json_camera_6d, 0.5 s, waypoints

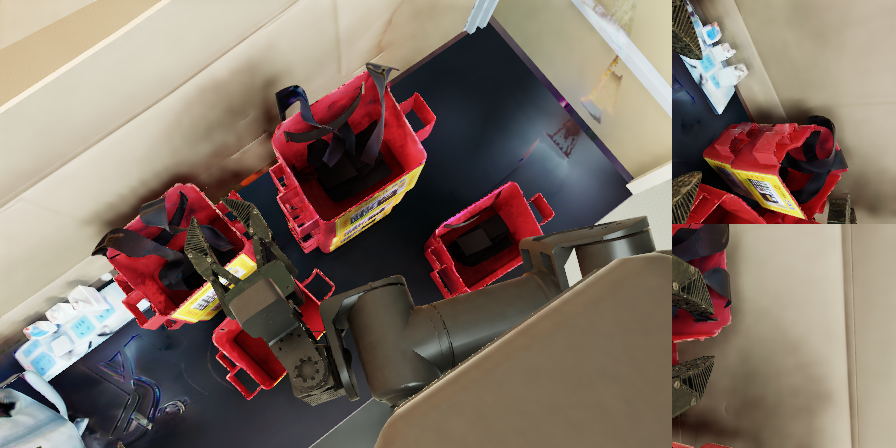R -160 -14 720, -55 -72 42, 82 -57 10, 40. L -309 257 697, -4 -70 71, 100 -5 1, 95. Camera 992, 0 -18 -98
{"right": {"position": [-0.160, -0.014, 0.720], "rotation": [-0.164, -0.396, -0.903, 0.816, -0.569, 0.102], "gripper": 0.040}, "left": {"position": [-0.309, 0.257, 0.697], "rotation": [-0.025, -0.709, -0.704, 0.999, -0.049, 0.014], "gripper": 0.095}}

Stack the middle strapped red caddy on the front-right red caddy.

{"right": {"position": [-0.170, -0.028, 0.762], "rotation": [-0.177, -0.399, -0.900, 0.824, -0.560, 0.087], "gripper": 0.041}, "left": {"position": [-0.309, 0.257, 0.697], "rotation": [-0.025, -0.710, -0.704, 0.999, -0.050, 0.015], "gripper": 0.095}}
